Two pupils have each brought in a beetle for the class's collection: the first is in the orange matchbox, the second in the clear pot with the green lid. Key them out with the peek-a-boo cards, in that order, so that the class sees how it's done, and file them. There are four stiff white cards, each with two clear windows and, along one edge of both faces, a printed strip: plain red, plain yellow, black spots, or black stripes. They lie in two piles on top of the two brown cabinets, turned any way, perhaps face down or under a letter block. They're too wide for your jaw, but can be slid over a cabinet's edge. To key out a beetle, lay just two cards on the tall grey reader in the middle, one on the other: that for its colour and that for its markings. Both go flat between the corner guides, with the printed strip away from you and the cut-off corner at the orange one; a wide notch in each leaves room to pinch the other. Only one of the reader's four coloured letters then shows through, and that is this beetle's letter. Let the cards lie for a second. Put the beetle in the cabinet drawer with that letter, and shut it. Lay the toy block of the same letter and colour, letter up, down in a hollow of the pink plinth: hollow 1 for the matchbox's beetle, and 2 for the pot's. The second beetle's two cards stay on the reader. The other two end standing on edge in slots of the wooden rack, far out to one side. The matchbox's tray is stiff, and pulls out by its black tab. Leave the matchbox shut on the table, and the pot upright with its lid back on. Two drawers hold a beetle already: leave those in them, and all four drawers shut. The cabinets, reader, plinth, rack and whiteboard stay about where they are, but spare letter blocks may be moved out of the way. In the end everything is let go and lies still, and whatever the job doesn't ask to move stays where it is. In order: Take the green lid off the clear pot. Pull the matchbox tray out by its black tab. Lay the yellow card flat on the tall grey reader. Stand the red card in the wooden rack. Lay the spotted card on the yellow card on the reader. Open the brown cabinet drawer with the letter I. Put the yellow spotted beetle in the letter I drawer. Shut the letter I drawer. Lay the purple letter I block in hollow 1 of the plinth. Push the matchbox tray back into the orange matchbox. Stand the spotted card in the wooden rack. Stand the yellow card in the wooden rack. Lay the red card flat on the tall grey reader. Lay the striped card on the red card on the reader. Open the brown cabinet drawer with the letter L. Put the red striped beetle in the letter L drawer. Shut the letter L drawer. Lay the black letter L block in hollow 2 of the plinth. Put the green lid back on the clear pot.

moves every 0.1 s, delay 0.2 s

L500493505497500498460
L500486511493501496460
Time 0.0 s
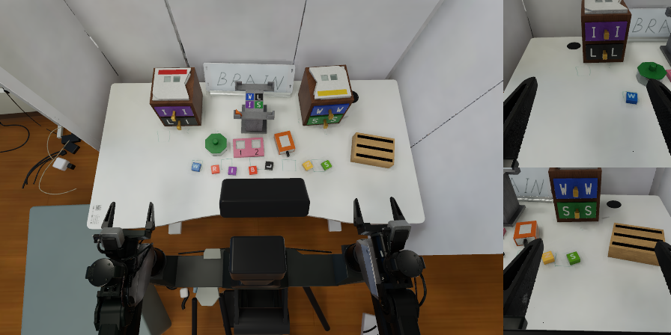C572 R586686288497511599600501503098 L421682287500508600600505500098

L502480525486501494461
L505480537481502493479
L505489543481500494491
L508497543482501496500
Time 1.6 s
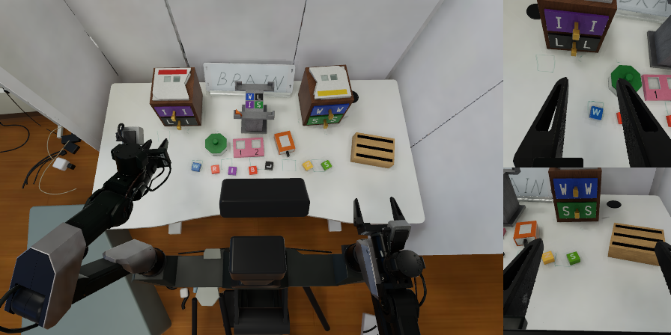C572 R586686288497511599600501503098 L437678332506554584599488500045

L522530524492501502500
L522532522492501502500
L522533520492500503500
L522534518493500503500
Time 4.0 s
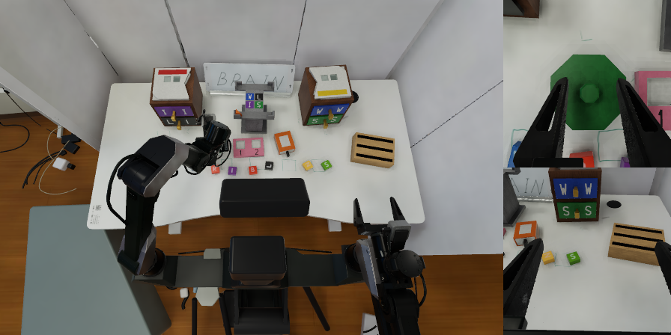C572 R586686288497511599600501503098 L469727355499576565600499503045

L500503499
L500503499
L500502499
L500502499
L500502499
hold
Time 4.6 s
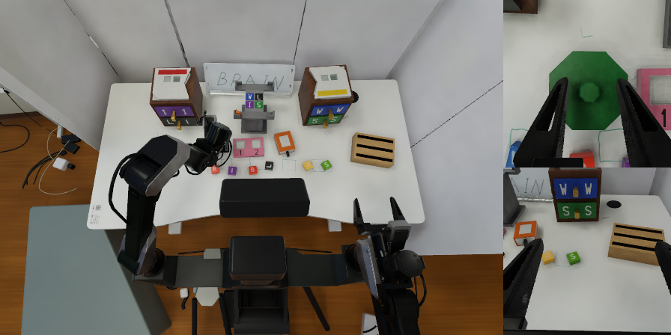C572 R586686288497511599600501503098 L470728355499576565600500503045

hold
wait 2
L498502499
L496505498499500499500
L497508499
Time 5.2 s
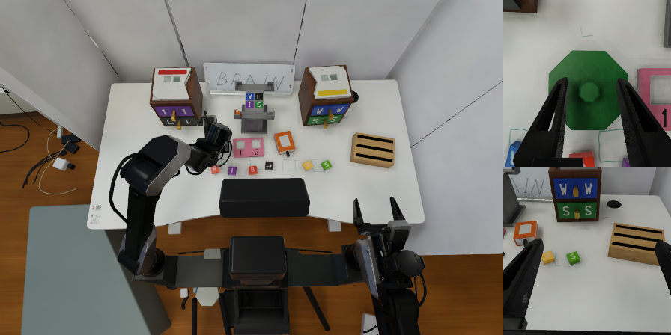C572 R586686288497511599600501503098 L470729355498576565600500503045

L498509500
L498509500
L498510499
L498510500
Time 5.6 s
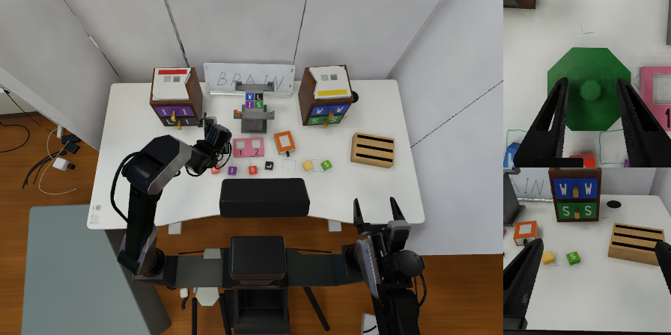C572 R586686288497511599600501503098 L469731354499576565600499503045

L498508500
L498505500
L499502500
hold
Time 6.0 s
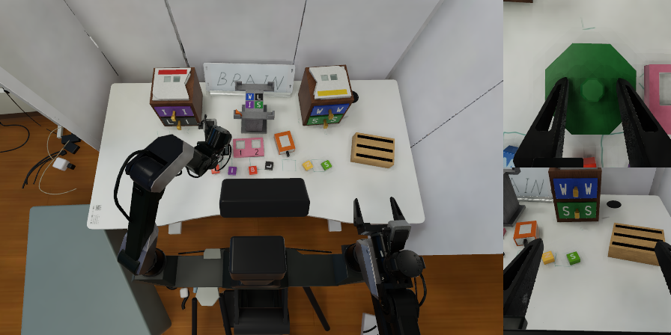C572 R586686288497511599600501503098 L469734354499576565600499503045

hold
L499501500500500501460
L499501500500500501460
L500500500500500500470
